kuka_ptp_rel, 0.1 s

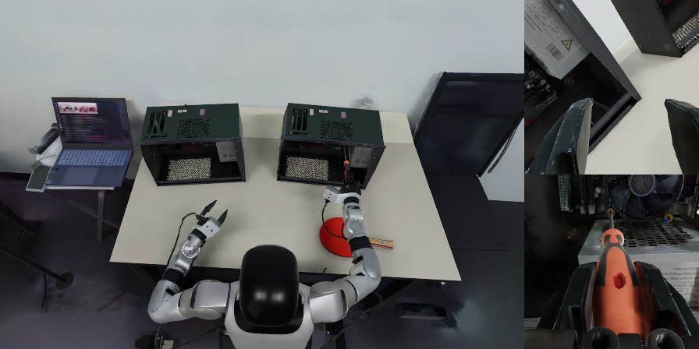R joints -45 -51 32 26 -23 11 -8, 465 -264 165, 100 -3 -2, 2 -4 100, 22. L joints -1 52 -10 -3 -14 -21 -6, 327 176 124, 88 -47 0, -39 -73 -57, 45. Camera -165 13 1047, 57 2 -82, 6 -100 1

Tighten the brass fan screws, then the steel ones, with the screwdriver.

R: PTP_REL {A1 0.78, A2 1.52, A3 -3.00, A4 0.61, A5 4.37, A6 -1.34, A7 0.42}
R: GRIP(0.0)
L: GRIP(45.4)
